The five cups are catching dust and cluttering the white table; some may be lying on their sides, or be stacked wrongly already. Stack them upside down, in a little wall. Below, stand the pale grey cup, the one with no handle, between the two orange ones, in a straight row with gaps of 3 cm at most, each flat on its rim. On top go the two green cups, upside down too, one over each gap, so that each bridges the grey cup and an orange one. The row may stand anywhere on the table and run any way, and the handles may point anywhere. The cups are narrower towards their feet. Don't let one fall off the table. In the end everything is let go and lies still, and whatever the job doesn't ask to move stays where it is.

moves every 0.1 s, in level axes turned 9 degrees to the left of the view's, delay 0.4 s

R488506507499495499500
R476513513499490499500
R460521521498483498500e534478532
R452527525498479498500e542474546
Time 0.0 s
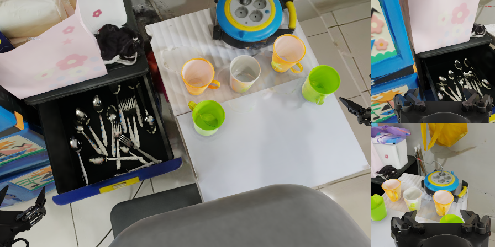C563 R607617309463557574589498545090e615584166 L412653289513559580598502482089e425611145

R446532527496477497500
R446532528496477497500
R444529529497477497500
R444530529497477497500
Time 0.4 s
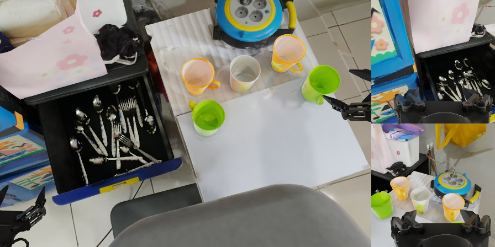C563 R594623317451558565578496562090e624580177 L412653289513559580598502482089e425611145

R444529529498476497500
R445529529498476496500
R445530528497477496500
R444530528497476496500
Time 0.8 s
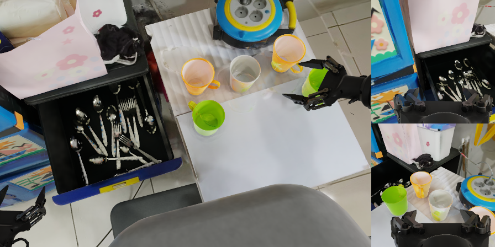C563 R574635327437563545556497583090e638574204 L412653289513559580598502482089e425611145

R447530526497477496500
R450529525497479496500
R463522517497485497500
R474516512498490498500
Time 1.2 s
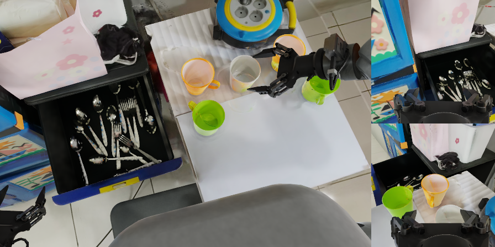C563 R553645339428566522527497596090e641569239 L412653289513559580598502482089e425611145

R488509506499495499500
R496504502
hold
hold
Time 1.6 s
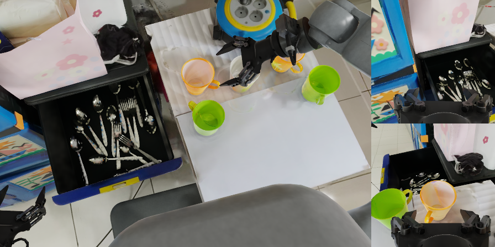C563 R539653346428569505506499600090e634566265 L412653289513559580598502482089e425611145

hold
R495506499
R490511499
R484516498
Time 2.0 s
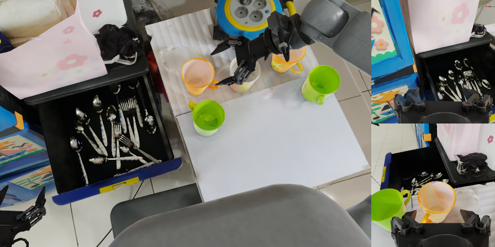C563 R538654347428570503504500600090e631566270 L412653289513559580598502482089e425611145

R480519498
R479520498
R480519498
R484516499
R486514499
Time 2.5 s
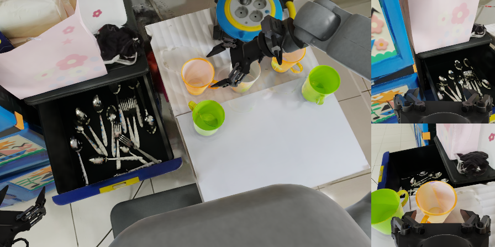C563 R533659347428570504505499600090e630567273 L412653289513559580598502482089e425611145

R490510499
R493506499
R497503500500500501493
R499501500500500501493
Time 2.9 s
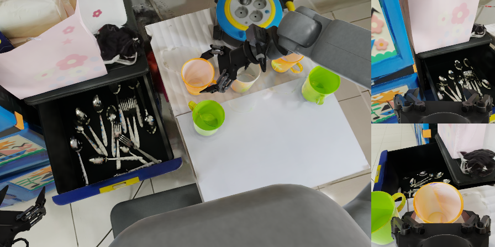C563 R526666347428569503504499600090e627569277 L412653289513559580598502482089e425611145

R501501500500500500486
R500500500500500500486
R500500501500500500486
R500500501500500500493
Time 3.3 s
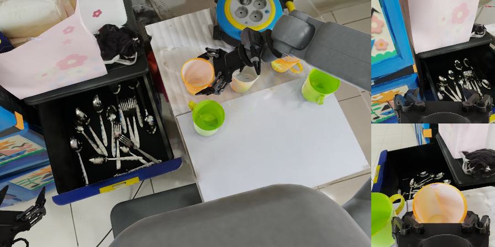C563 R524667347428569503504500600085e626569279 L412653289513559580598502482089e425611145

R500500500500500500493
R500500500500500500493
hold
hold
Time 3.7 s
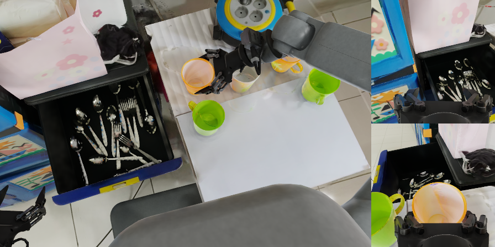C563 R525667347428569503504500600082e626569279 L412653289513559580598502482089e425611145

hold
R500492500 L515498501499502495500
R501483500500501501490 L530496503497503490500
R501471499499505506490 L548492506496506485500
R503465499498508509490 L558489507496507482500e455484510
R507465496496512513490 L563489507495508481500e438471513
R507465496495515517490 L564494503493509482500
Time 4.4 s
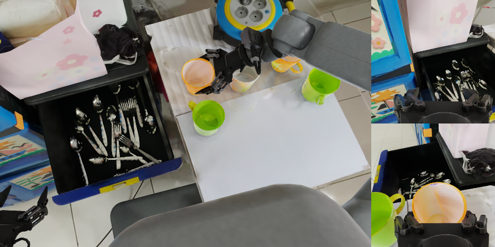C563 R525665346428569503504500600082e627569277 L417653289518560578598495481089e421610146

R510467494494516518490 L564493504494509481500
R510469493494516518490 L564492505495508480500
R510468493494516518490 L563492505494508480500e469510535
R510469492494516518490 L563492505494508480500e472514539
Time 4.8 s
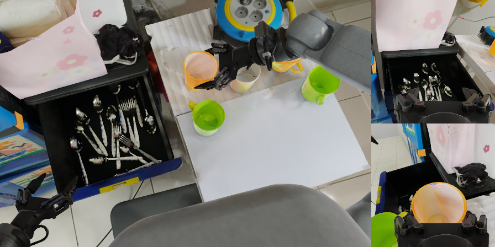C563 R525651346417555511518508598082e633569267 L442649292542557571591467473089e406607153

R510470492494516518490 L562492506495508481500
R510471490494516518490 L562492506494507481500
R514480485493516518490 L563491507494507480500e494529544
R518487481493516519490 L563490506495508480500e497528545
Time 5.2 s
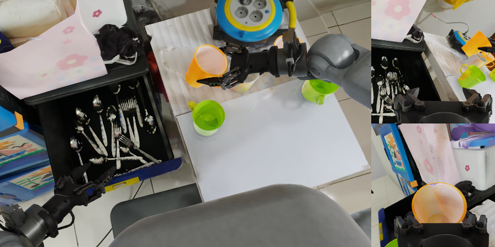C563 R528638344410534527536523590082e638569253 L468645294564546561573440468089e394611166

R523497477493516518490 L562494505494508481500
R524502475492516518490 L563492506494508480500
R524504473492515518490 L563491506494508480500e525535539
R523504473492515518490 L562491507494507480500e524530541
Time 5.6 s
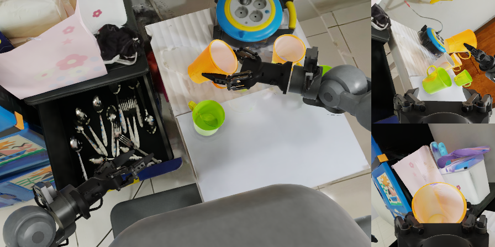C563 R533627340412512545546541578082e642568240 L493641297581530550550420467089e394623182

R523505473492515518490 L562493506494508480500
R522504473492515518490 L563493506494508480500
R522504473492515518490 L559495506494507481500
R521504473492515518490 L556495505494507483500e531517537
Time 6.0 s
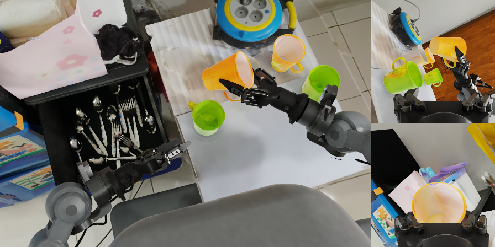C563 R542627331423495564549560563082e643566232 L518636299591508540522407470089e404637196

R520505473492514518490 L540499505496505488500e514508535
R521499476494515519490 L527501503498503493500
R525494479495518521490e493532431 L513502501498502497500
R525494478495519522490e486533420 L505500500e488496516
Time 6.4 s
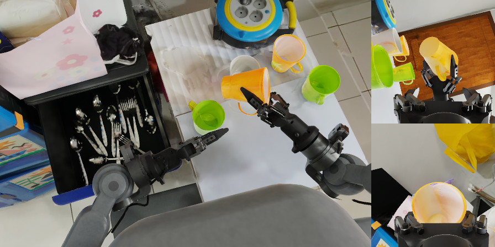C563 R553628322442485580543578545082e642567227 L542632301594484531491403477089e418647208

R526494480496518520490 Le480492519
R524495481496516518490 L501502498
R517498485496512513490e477511444 L501500498
R511498489497508508490e476509449 Le489495510
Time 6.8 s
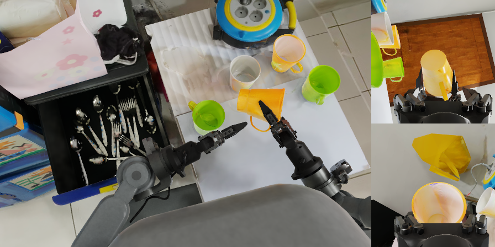C563 R561628312464482591529591530082e640574211 L549632303593479529484403480089e421649216

R510497495499506504490 Le488495511
R505497499500503502490
R500498500
R499498500
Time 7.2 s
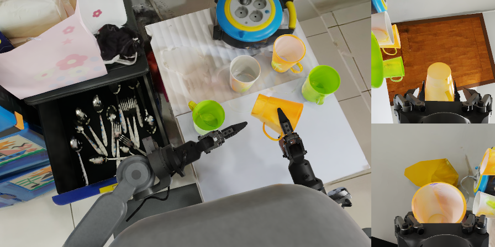C563 R568628306482482597516596521082e634580192 L549632303594479528484403480089e417647220

R499498500
R499498501
R500498501
hold
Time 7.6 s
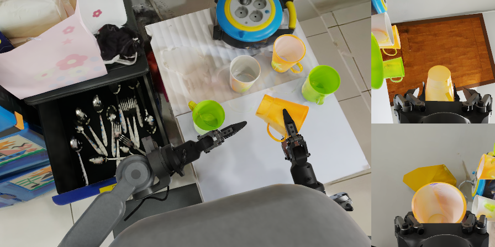C563 R569628306485482597516597520082e631581186 L549632302594479528485403480089e415646222

hold
hold
hold
L506498502
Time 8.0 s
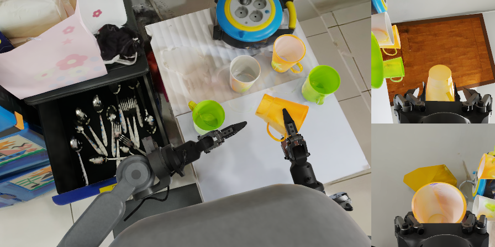C563 R569627306485482597515597520082e631581186 L549632302594479528485403480089e416647223

L513496505
L521494508
L524494509e514503522
L525495508e513501524
L525497507
L522497506
L518497506
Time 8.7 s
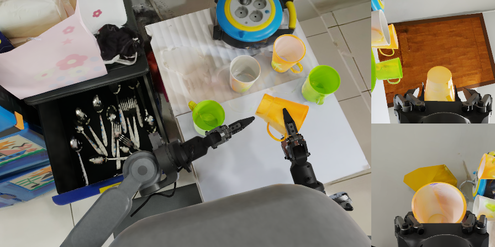C563 R569627306485482597515597520082e631581186 L556629305594479528484403480089e420648226

L512500504e504498515
L508501502e499496514
L504502501501501501493
L502501500500501500493
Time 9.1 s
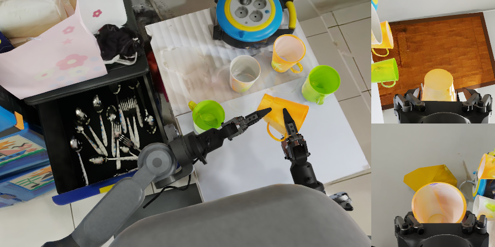C563 R569627306485482597515597520082e631581186 L564627307594479528484403479089e424648233

L500501501500500500486
L500501500500500500486
L501501500500500500486
L501501500500500500486
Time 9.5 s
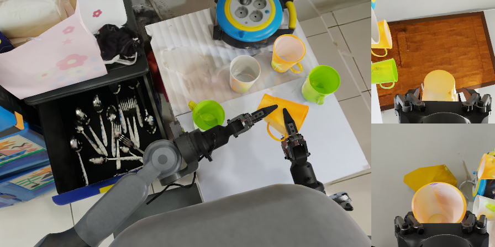C563 R569627306485482597515597520082e631581186 L566627308594479527484403479084e425648236

L500501500500500500486
L500500499500500500486
L500499499500500500486
L500499499500500500493
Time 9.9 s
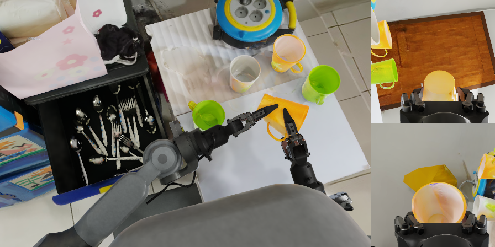C563 R569627306485482597515597520082e631581186 L566628308594479527484403479066e425648237

L500499499500500500493
L500499499500500500493
hold
hold
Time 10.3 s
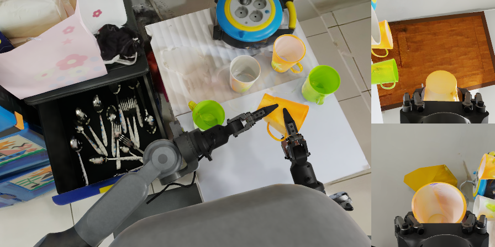C563 R569627306485482597515597521081e631581186 L566628308594479528485403479065e425648237

hold
R500501499500500500514
R500501500500500500509
R500501500500500500507
L500502502
L500502502
